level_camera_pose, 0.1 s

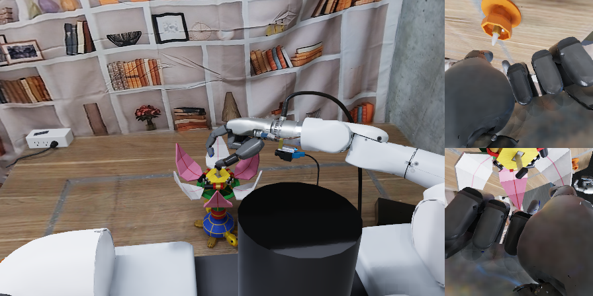R -19 538 686, -65 71 -27, 50 13 -85, 22, tips -31 -156 226, -28 -184 226, -7 -148 128, 12 -151 122, 32 -151 116. L -558 711 533, 54 71 46, -63 -2 78, 21, tips -40 152 229, -40 181 229, -12 147 136, 10 150 133, 29 151 125. Camera 813, 0 59 81, 100 0 0
R495634422435571473550513415022t500500500i500500500m500500500r500500500l500500500 L360678383554571546437498578021t500500500i500500500m500500500r500500500l500500500

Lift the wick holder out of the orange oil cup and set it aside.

R495634422435571473550513415024 L359679383554570547436499577024t500501500
